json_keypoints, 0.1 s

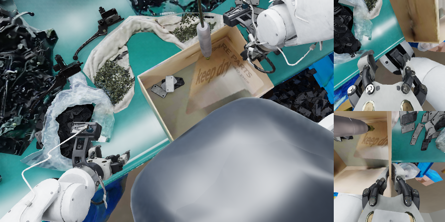R 275 -368 185, 8 2 -100, -15 -99 -3, 4. L 287 111 191, 16 -47 -87, -61 -74 29, 71. Camera 179 12 1025, 14 -11 -99, -61 -79 0
{"right": {"points": [266.1, -370.4, 305.0, 276.9, -355.9, 185.7, 273.3, -379.5, 184.9]}, "left": {"points": [267.9, 167.9, 294.7, 259.2, 77.5, 203.9, 314.3, 144.9, 177.2]}}

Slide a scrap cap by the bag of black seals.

{"right": {"points": [276.8, -361.7, 286.0, 287.0, -349.1, 166.6, 284.0, -368.9, 166.0]}, "left": {"points": [268.0, 167.8, 294.8, 259.7, 77.9, 203.9, 314.1, 144.2, 177.6]}}
